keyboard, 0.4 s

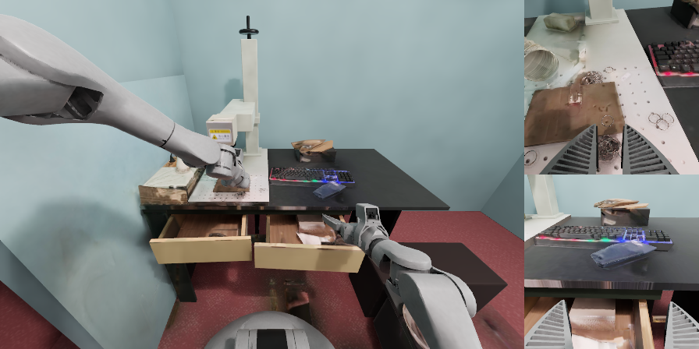R 297 501 544, 0 41 91, 100 0 0, 119. L -88 458 699, 7 70 71, 99 3 -13, 31. Base. Camera 510, 0 50 87, 100 0 0

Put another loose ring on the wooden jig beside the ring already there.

R> x1 L> s9 e2 j1 z2
